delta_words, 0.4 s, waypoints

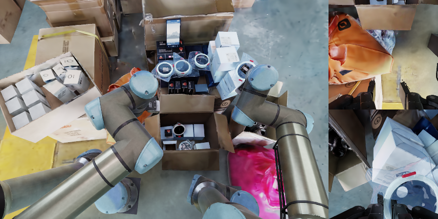R 398 674 451, 35 77 53, -71 -15 68, 11. L -141 702 266, -29 96 5, 5 7 -100, 38. Camera 1268, 1 92 40, 100 -1 0

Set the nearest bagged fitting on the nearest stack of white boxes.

R right 0 tipaway 0 open 19 L right 0 close 1
